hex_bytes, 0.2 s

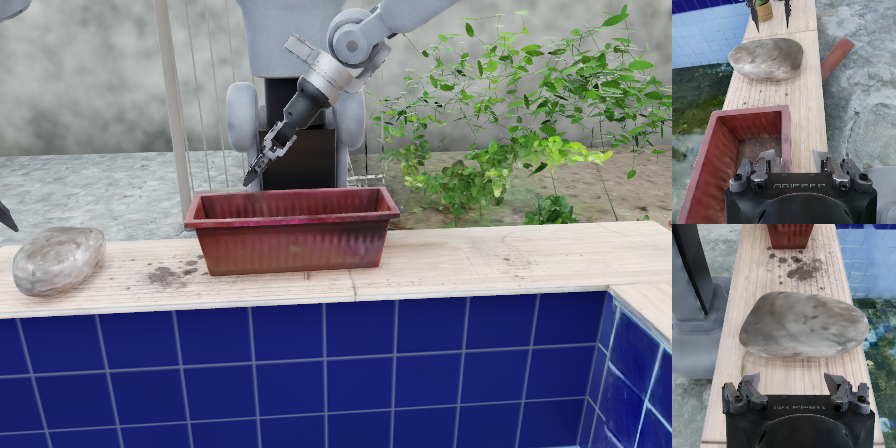R -528 355 818, 57 82 5, 8 0 -100, 78. L -153 293 921, -63 74 -21, -13 17 98, 47. Camera 420, 0 38 92, 100 1 0

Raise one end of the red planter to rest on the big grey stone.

7D181C8D27F08028113F782E7BD8FF8088048078C7
